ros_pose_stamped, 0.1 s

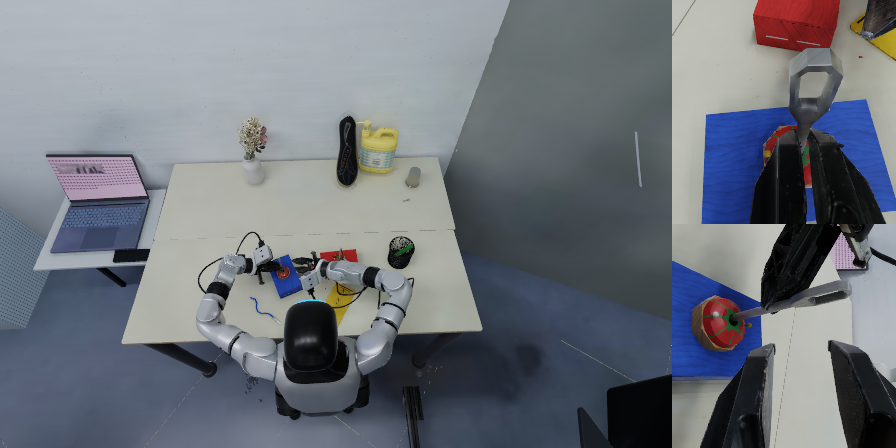R 330 73 145, 34 88 -34, 49 14 86, 24. L 343 137 109, 21 -77 -60, -96 -27 1, 5. Camera -195 -49 1213, 54 -1 -84, -5 -100 -1
right_pose: {position: {x: 0.3301, y: 0.0735, z: 0.1446}, orientation: {x: -0.317, y: -0.755, z: -0.574, w: 0.013}}
right_gripper: {position: 0.0239}
left_pose: {position: {x: 0.3430, y: 0.1367, z: 0.1088}, orientation: {x: 0.715, y: -0.539, z: 0.352, w: 0.272}}
left_gripper: {position: 0.0047}

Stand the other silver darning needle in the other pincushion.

right_pose: {position: {x: 0.3300, y: 0.0735, z: 0.1445}, orientation: {x: -0.317, y: -0.755, z: -0.575, w: 0.014}}
right_gripper: {position: 0.0242}
left_pose: {position: {x: 0.3438, y: 0.1350, z: 0.1012}, orientation: {x: 0.715, y: -0.539, z: 0.353, w: 0.272}}
left_gripper: {position: 0.0000}
